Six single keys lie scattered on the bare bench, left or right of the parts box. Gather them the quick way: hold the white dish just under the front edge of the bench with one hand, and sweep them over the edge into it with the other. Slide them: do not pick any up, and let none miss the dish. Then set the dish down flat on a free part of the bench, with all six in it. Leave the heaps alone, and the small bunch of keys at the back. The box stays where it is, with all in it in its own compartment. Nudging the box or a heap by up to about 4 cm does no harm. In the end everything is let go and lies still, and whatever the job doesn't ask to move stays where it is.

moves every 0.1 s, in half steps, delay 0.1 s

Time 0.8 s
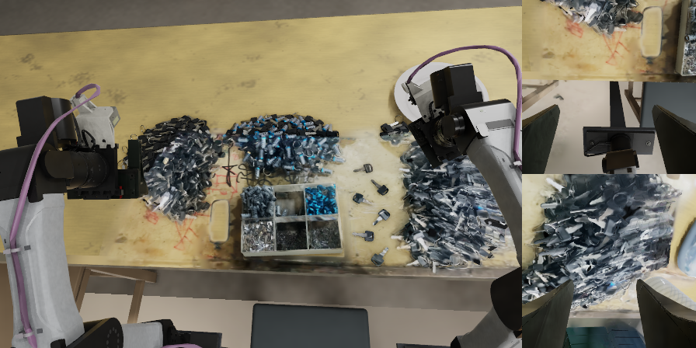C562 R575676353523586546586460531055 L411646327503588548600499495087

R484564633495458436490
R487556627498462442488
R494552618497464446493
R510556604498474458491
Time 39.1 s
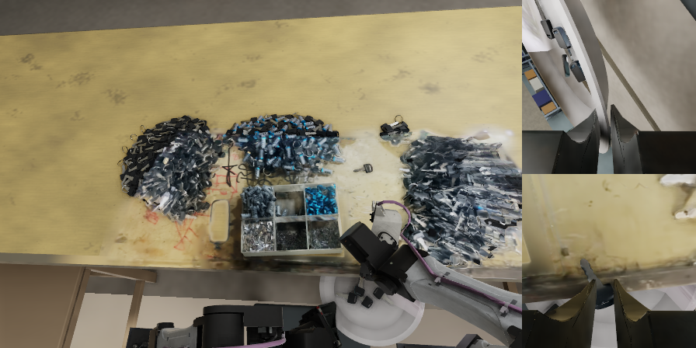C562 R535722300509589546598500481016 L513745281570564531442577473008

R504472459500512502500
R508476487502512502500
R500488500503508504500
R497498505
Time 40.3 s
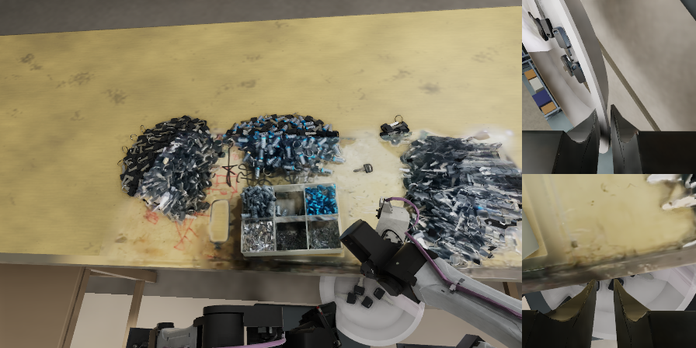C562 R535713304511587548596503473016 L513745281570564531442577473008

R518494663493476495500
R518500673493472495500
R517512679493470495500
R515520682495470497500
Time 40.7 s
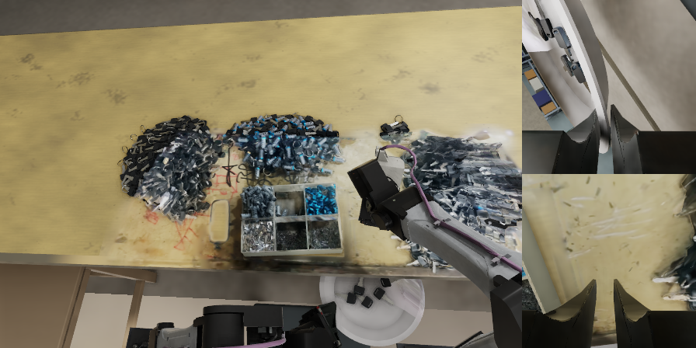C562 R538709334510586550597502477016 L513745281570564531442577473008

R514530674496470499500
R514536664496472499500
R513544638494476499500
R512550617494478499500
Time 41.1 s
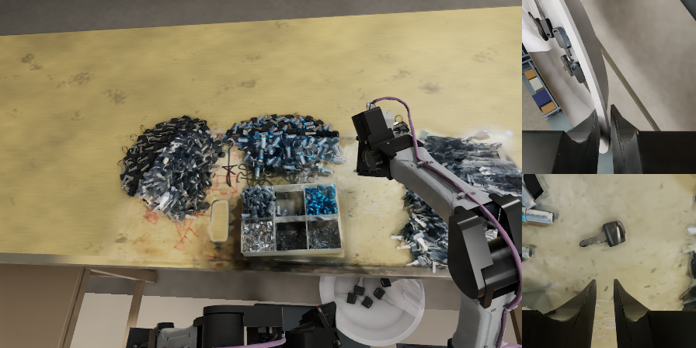C562 R540710365506585552599501486016 L513745281570564531442577473008

R509552580494482501500
R507550553494484501500
R507548523492488501500
R505548509492492501500
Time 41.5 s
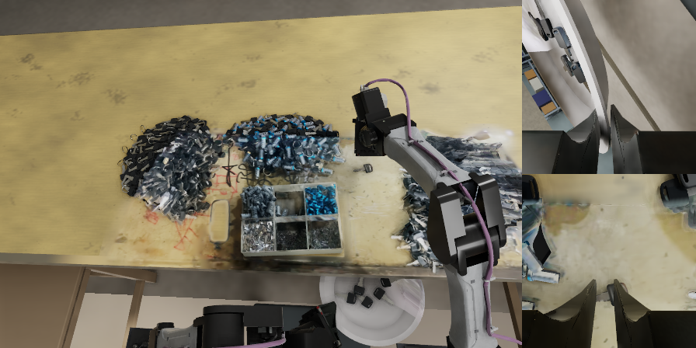C562 R540715379504585553600500492016 L513745281570564531442577473008

R508556499492494501500
R508564497492494501500
R508560483492494501500
R511562462488496502500
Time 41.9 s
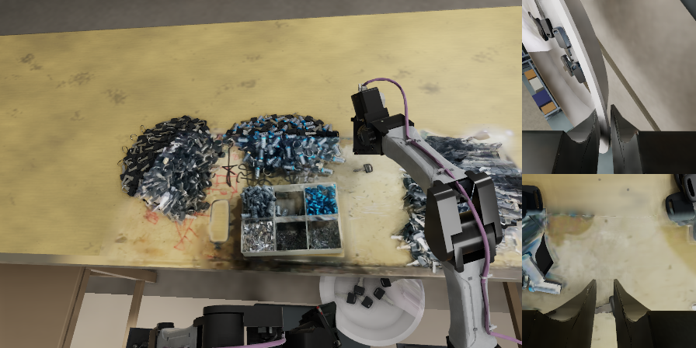C562 R540716381503584554600501493016 L513745281570564531442577473008

R510556428486496500500
R506532410492496501500
R504512395494496503500
R499512387494496503500
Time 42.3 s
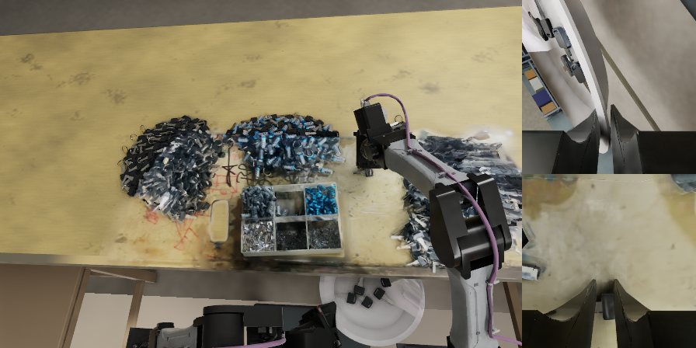C562 R542722372504585552600500493016 L513745281570564531442577473008

R493512388494496503500
R493512388494498501500
R495512390
R497510389
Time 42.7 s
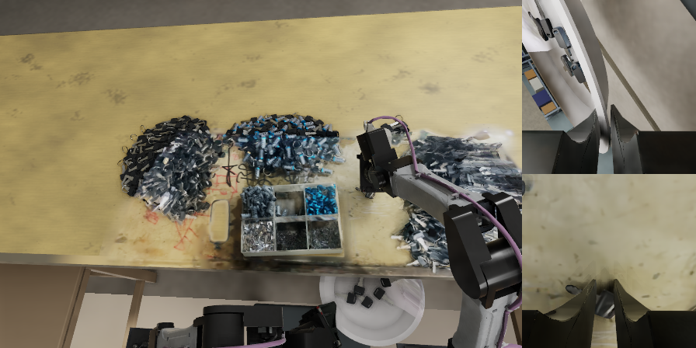C562 R542722355503586551600500495016 L513745281570564531442577473008

R499510391
R499510393
R499510393
R499510393
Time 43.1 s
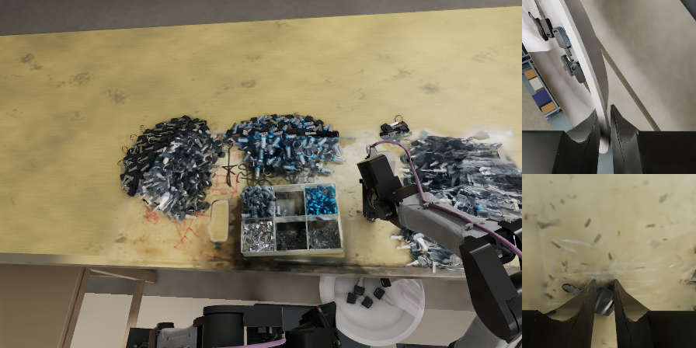C562 R541722338503586551600500495016 L513745281570564531442577473008

R500510395
R502512395
R502510395
R502510397
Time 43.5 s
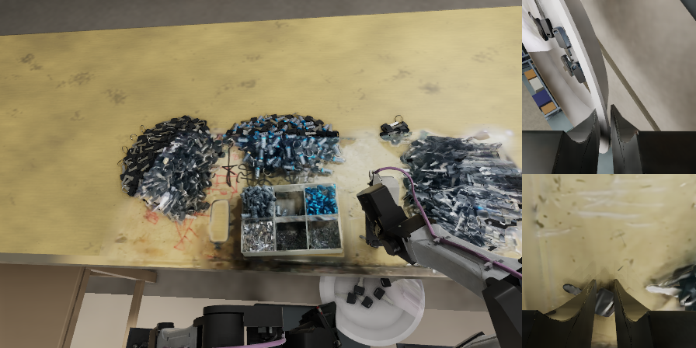C562 R540722321502586551600500496016 L513745281570564531442577473008

R504512395
R508514394
R510516394496506501500
R508516396498506500500
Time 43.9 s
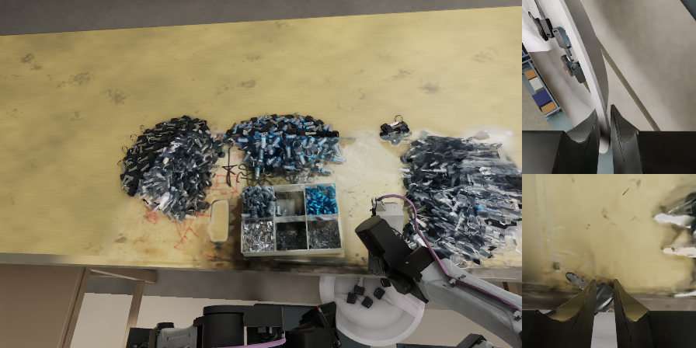C562 R539721304501586551600500498016 L513745281570564531442577473008

R521468434494508501500
R535420475492508501500
R560388538491508505500
R576382582487504510500
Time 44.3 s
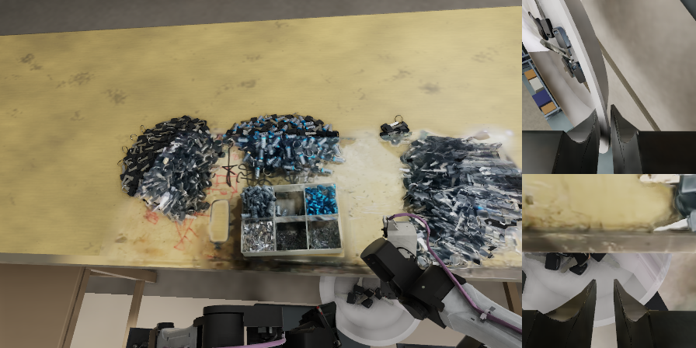C562 R545714294505589546600498493016 L513745281570564531442577473008

R599396587476494505500
R600406581469482506500
R558446553477476507500
R516482528489474508500
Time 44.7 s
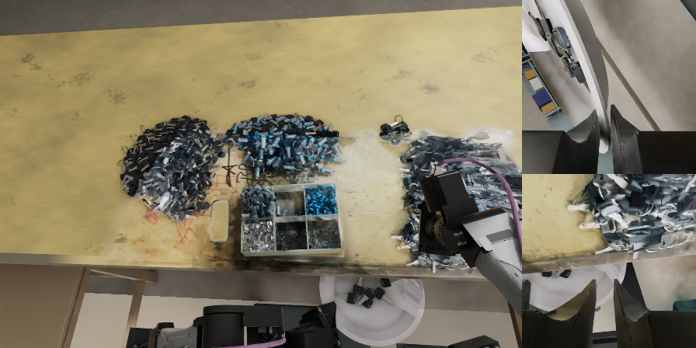C562 R562694308509593537598498482016 L513745281570564531442577473008

R492506499491476507500
R492510497493484507500
R494510501495490505500
R496508501495494505500
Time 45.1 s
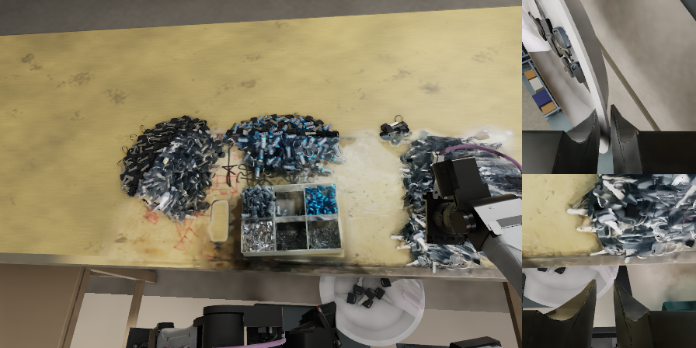C562 R563692310504594535600499491016 L513745281570564531442577473008

R498508500497496505500
R498504502
hold
hold
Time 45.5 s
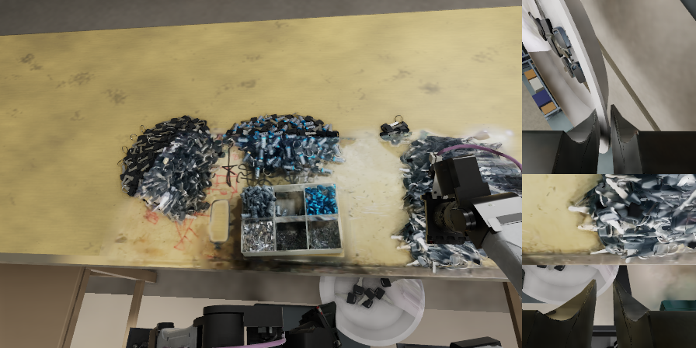C562 R563693310501594533600501493016 L513745281570564531442577473008

hold
hold
hold
hold
hold
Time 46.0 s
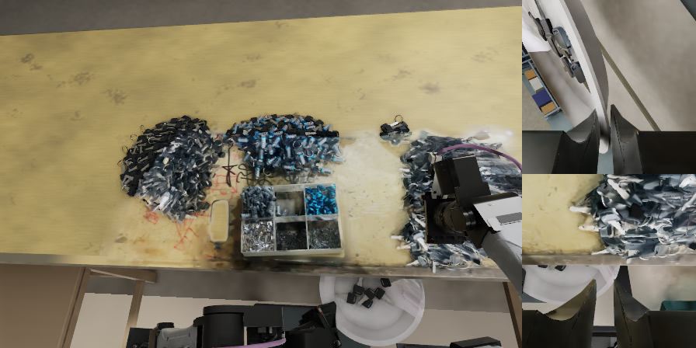C562 R563693310501594533600501494016 L513745281570564531442577473008

hold
L466504476500486500493
L431508451500474500493
L405512424500466502493
L398508419500462500493
L406498420501462492493
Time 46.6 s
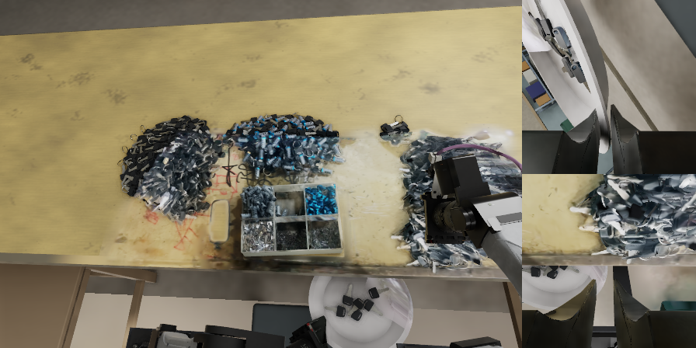C562 R563693310501594533600501494016 L503748270565567536440574471008

L418484418500462484493
L430478419499464480493
L446474419496466474493
L467460422494468469493
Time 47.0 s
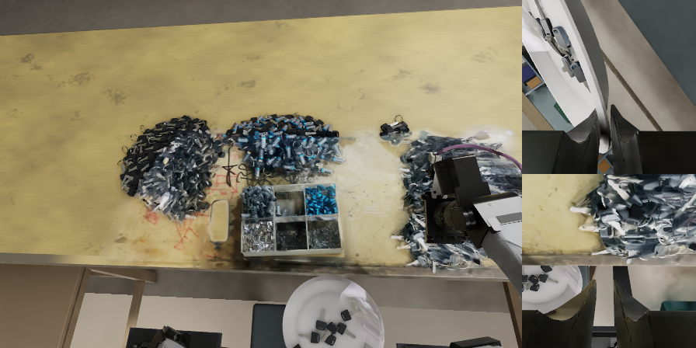C562 R563693310501594533600501494016 L487751255556569545437571469008

L472450427492470469493
L488408455492476471493
L503372477492480471493
L513344492492486473493
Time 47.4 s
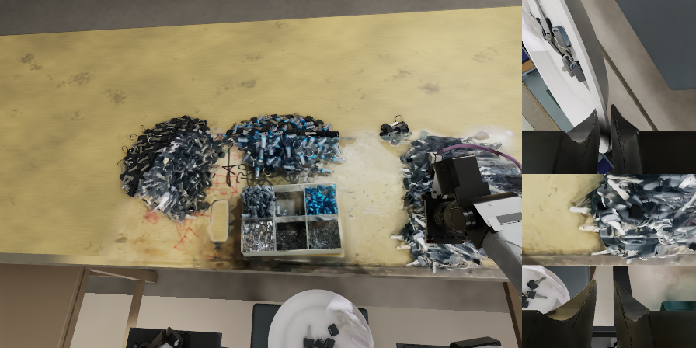C562 R563693310501594533600501494016 L481743245553568551442573463008

L517340494497492476493
L516342500500496482493
L513346504502498486493
L521352533502494488493
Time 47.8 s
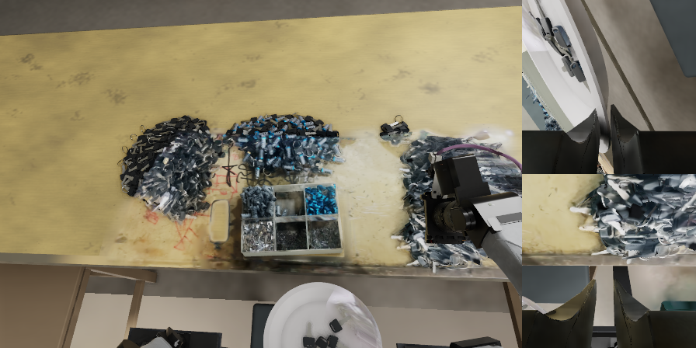C562 R563693310501594533600501494016 L482719244555566551448575459008

L529358563502490488493
L540390612505486491493
L542420644510484497493
L535450663513484504493
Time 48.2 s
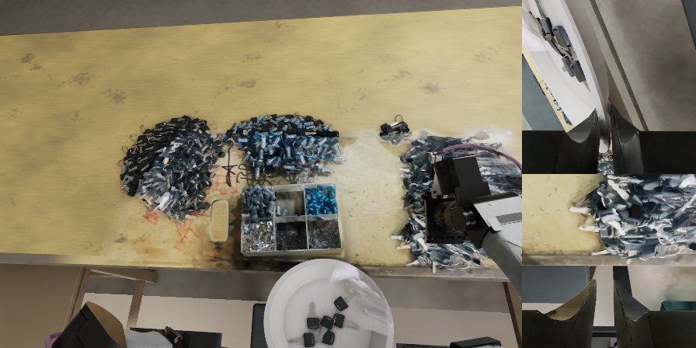C562 R563693310501594533600501494016 L488699255556564553459576450008

L517470669516486514493
L476486665515482518493
L441492656511476521493
L396496623506470517493
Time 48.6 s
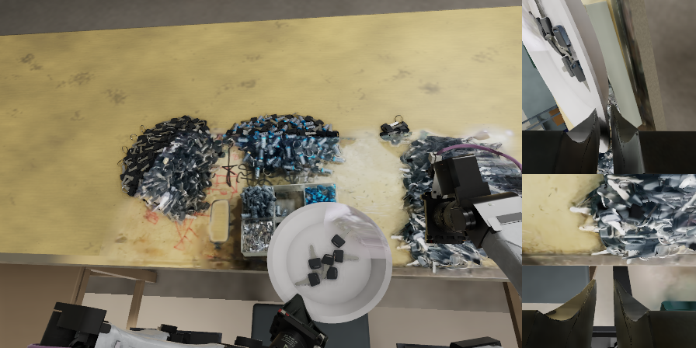C562 R563693310501594533600501494016 L491694283546562563469578445008

L370496599506464511493
L346502570503462508493
L334504555503458506493
L327506546503456504493
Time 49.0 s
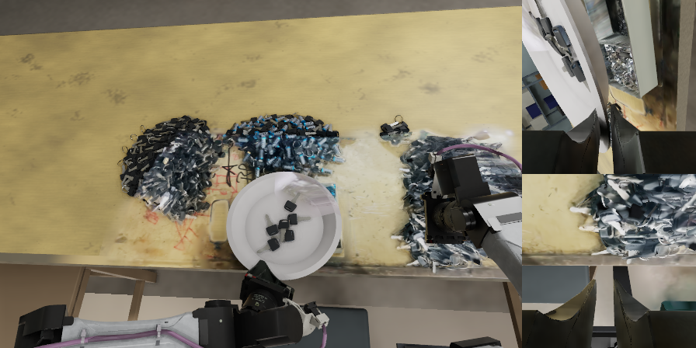C562 R563693310501594533600501494016 L470694299529564571477577440008

L326506544504454501493
L328506542504454501493
L332510537503456506493
L347512531501464508493
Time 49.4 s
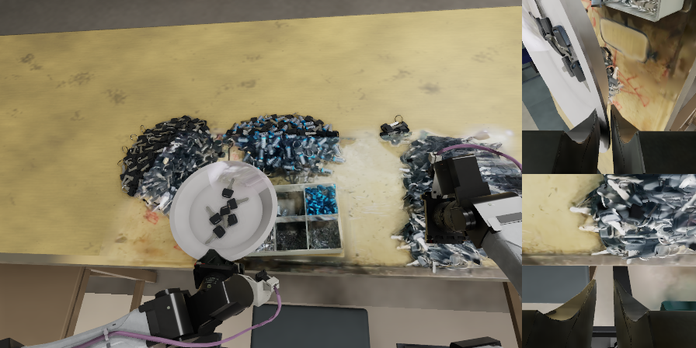C562 R563693310501594533600501494016 L441693307509563577498578437008

L362516525498472512493
L384518520494482515493
L400516520492488513493
L408518521489492512493
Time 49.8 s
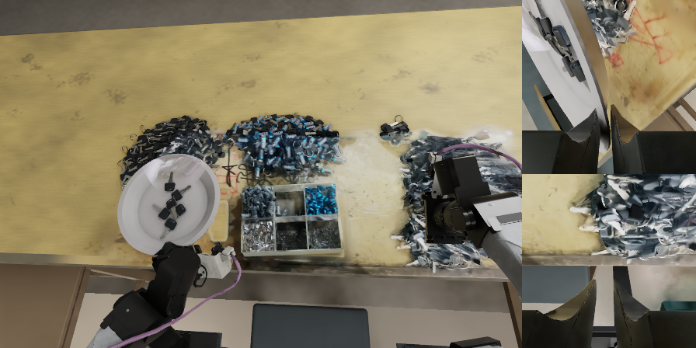C562 R563693310501594533600501494016 L416693312489560579516580442008

L412520520491492509493
L409520525491492507493
L405522527489492506493
L387528532486486504493
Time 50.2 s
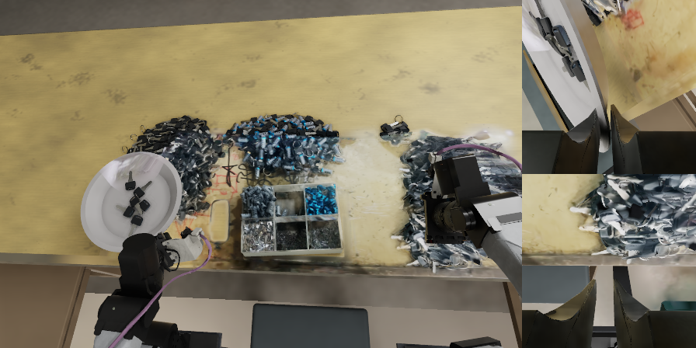C562 R563693310501594533600501494016 L397693316473559576524581446008

L376526535488484502493
L364520539492480499493
L359504546498478498493
L362496555504478499493
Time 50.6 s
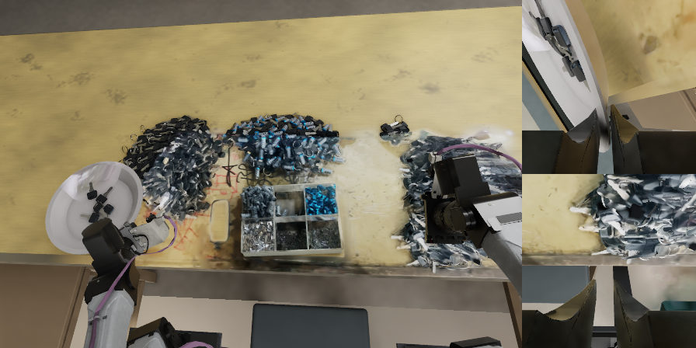C562 R563693310501594533600501494016 L372700319458565563536576446008

L365500557504478501493
L393530547502484502493
L421554539502488500493
L454574531
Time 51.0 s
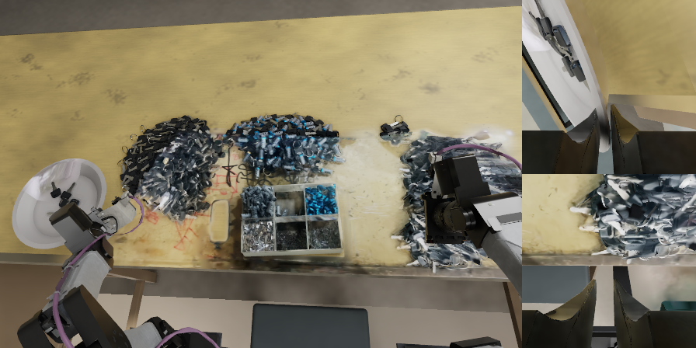C562 R563693310501594533600501494016 L350704327448564557543577453008

L469580526
L482568517495502495493
L493562505488502489493
L497546505488504486493
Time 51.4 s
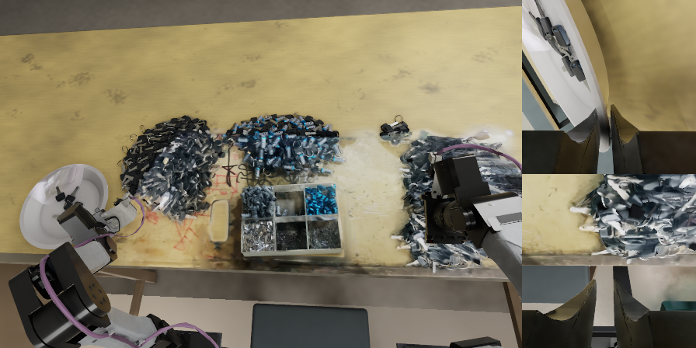C562 R563693310501594533600501494016 L346717330448566554546575452008

L495534511488504486493
L501536504490504487514
L506542497492504489500
L511538492493504491509
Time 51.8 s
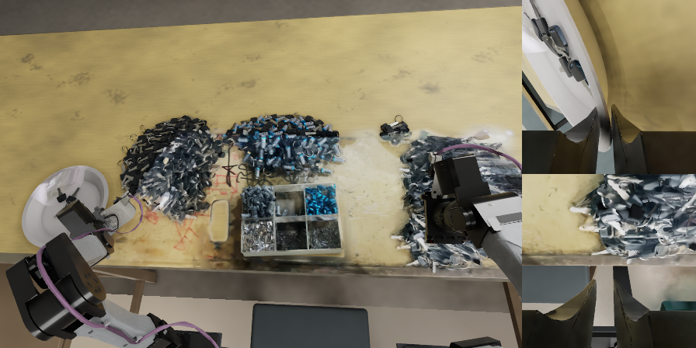C562 R563693310501594533600501494016 L344720332450569551548572450016

L509524495497504492500
L510514497497504492509
L510510497497504492510
L513500492497504492513
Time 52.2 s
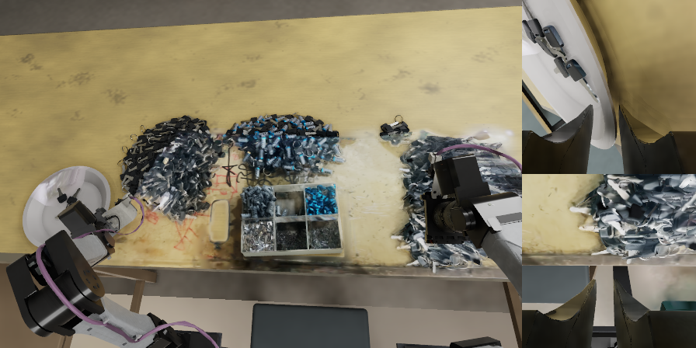C562 R563693310501594533600501494016 L344722332450570550549571449026

L518492487497504492508
L527480476499504494510
L534470471501504496506
L554450450499504494500
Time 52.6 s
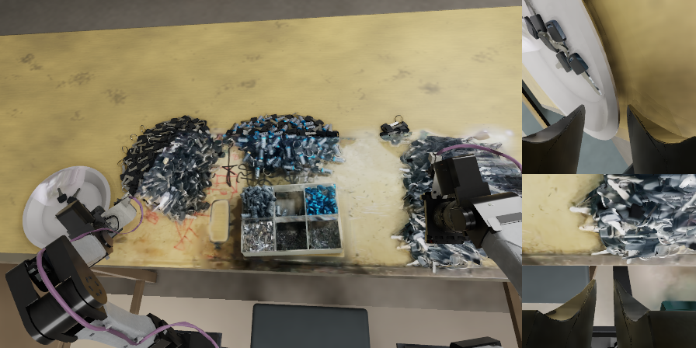C562 R563693310501594533600501494016 L345719330450571550549570448040

L570438436499504494500
L584424420
L593422412
L604430403
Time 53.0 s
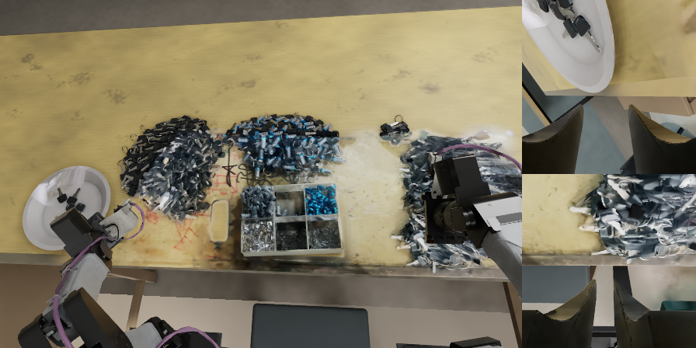C562 R563693310501594533600501494016 L355705318451572550549570447042

L603432401
L568462438
L531490474
L511516492497498492500
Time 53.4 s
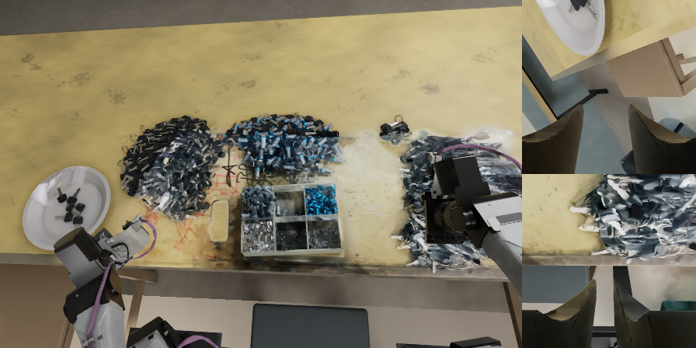C562 R563693310501594533600501494016 L369691305450569553547573450042

L511522494495500491500
L512522496495502491500
L512520496495502493500
L510516499497502494500
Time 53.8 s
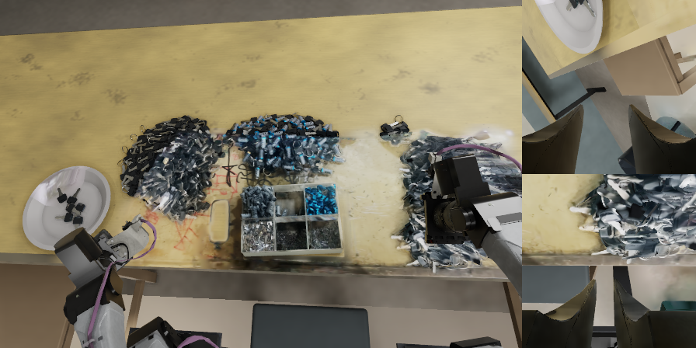C562 R563693310501594533600501494016 L369692304450570552548572450042

L508512499
L508510499
L506510499
L504508499
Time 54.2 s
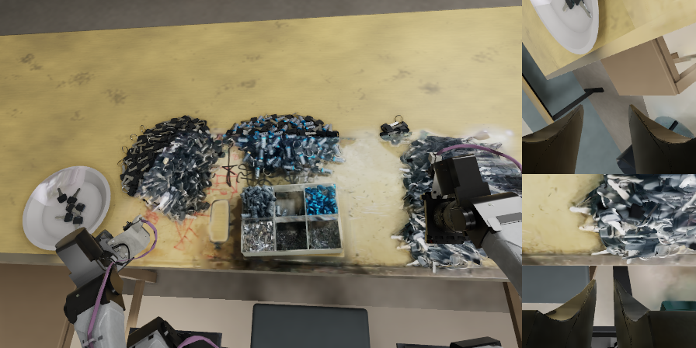C562 R563693310501594533600501494016 L370693304451571551549571449042

L504506499
L502504500
hold
hold
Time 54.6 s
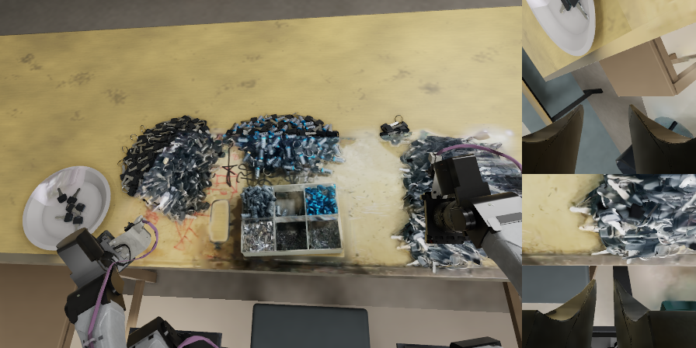C562 R563693310501594533600501494016 L370694304452571551549570449042

hold
hold
hold
hold
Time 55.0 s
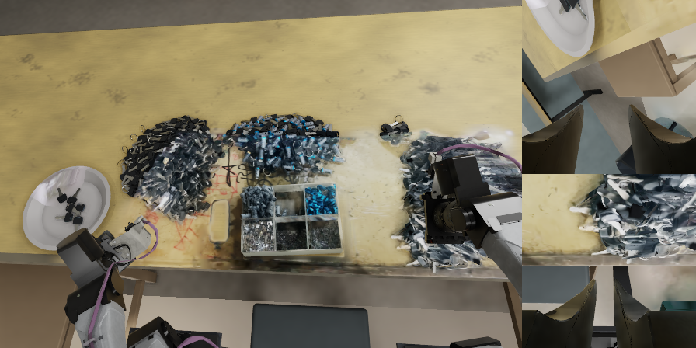C562 R563693310501594533600501494016 L370694304452571551549570449042

hold
hold
hold
hold
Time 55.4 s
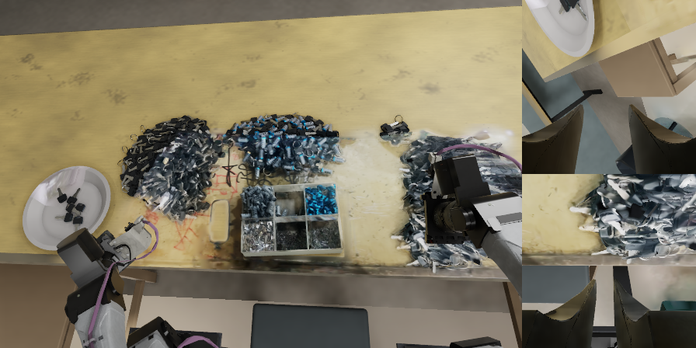C562 R563693310501594533600501494016 L370694304452571551549570449042

hold
hold
hold
hold
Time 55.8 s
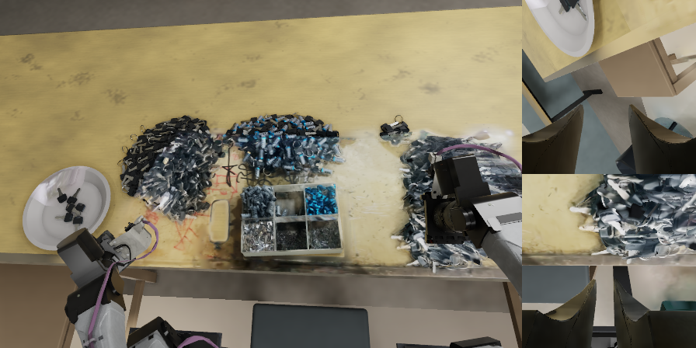C562 R563693310501594533600501494016 L370694304452571551549570449042

done
